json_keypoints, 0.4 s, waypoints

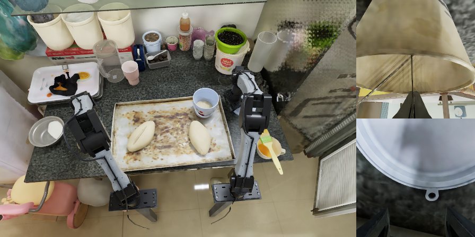R 435 -283 33, 4 5 -100, -94 -34 -5, 52. L 255 462 77, -48 42 -77, -65 -76 -1, 1. Camera -177 33 964, 51 -3 -86, -7 -100 -1
{"right": {"points": [430.9, -288.4, 153.2, 469.1, -270.5, 35.2, 401.7, -294.9, 31.6]}, "left": {"points": [312.0, 411.4, 169.4, 248.0, 454.1, 76.7, 261.3, 469.7, 77.0]}}

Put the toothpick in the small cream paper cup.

{"right": {"points": [427.8, -295.8, 127.3, 459.4, -283.9, 6.6, 391.2, -307.7, 8.0]}, "left": {"points": [313.7, 410.9, 155.1, 248.3, 453.5, 63.4, 261.4, 468.6, 63.2]}}
